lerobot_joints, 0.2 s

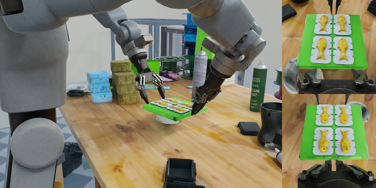R joints -140 -42 92 81 43 0 -65, 484 -164 96, -14 49 -86, 96 27 0, 10. L joints 124 52 -72 -111 -90 20 10, 434 10 92, 15 -52 -84, -96 -29 1, 81. Camera -40 -910 413, 39 88 -27, 91 -41 -1
{"right_j1.pos": -140.1, "right_j2.pos": -41.8, "right_j3.pos": 91.5, "right_j4.pos": 80.5, "right_j5.pos": 43.5, "right_j6.pos": 0.3, "right_j7.pos": -65.1, "right_grip.pos": 10, "left_j1.pos": 123.5, "left_j2.pos": 52.3, "left_j3.pos": -71.6, "left_j4.pos": -111.0, "left_j5.pos": -90.2, "left_j6.pos": 20.1, "left_j7.pos": 9.6, "left_grip.pos": 79}

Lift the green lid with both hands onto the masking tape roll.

{"right_j1.pos": -140.8, "right_j2.pos": -44.1, "right_j3.pos": 92.4, "right_j4.pos": 79.5, "right_j5.pos": 44.9, "right_j6.pos": 0.0, "right_j7.pos": -64.8, "right_grip.pos": 9, "left_j1.pos": 123.0, "left_j2.pos": 51.1, "left_j3.pos": -71.2, "left_j4.pos": -109.8, "left_j5.pos": -88.7, "left_j6.pos": 19.1, "left_j7.pos": 11.7, "left_grip.pos": 77}
